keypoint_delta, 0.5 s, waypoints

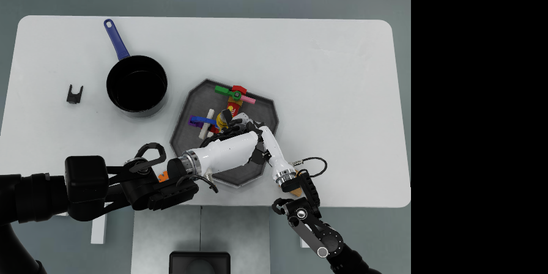R 73 899 233, -94 -6 33, 33 4 94, 14, tips -54 120 196, -56 172 188, -64 128 153, -84 130 144, -104 131 134. L 60 738 198, 7 84 54, 98 4 -19, 30, tips 38 126 192, 44 183 195, 56 131 159, 76 135 150, 96 137 141. Camera 993, 0 97 24, 100 0 0

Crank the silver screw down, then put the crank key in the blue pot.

R500500500505500513496499487t500500500 L501498499506498501497498503t500501500i500500500
